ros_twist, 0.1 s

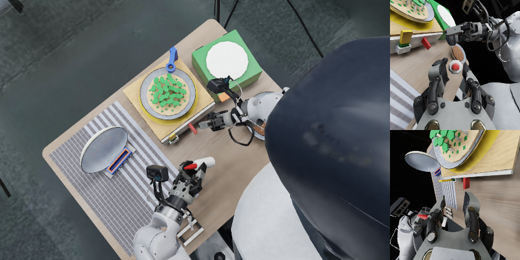R 323 -34 148, 46 61 -65, -9 -69 -71, 43. L 238 71 179, 34 -90 -26, -55 -42 72, 32. Camera 176 135 1134, 15 -13 -98, -65 -76 0

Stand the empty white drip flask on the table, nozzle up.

right_twist: {linear: {x: 0.006, y: 0.010, z: -0.040}, angular: {x: -0.44, y: 0.08, z: 0.12}}
right_gripper: {position: 0.042}
left_twist: {linear: {x: -0.112, y: 0.026, z: -0.051}, angular: {x: 0.50, y: -0.36, z: -0.34}}
left_gripper: {position: 0.000}
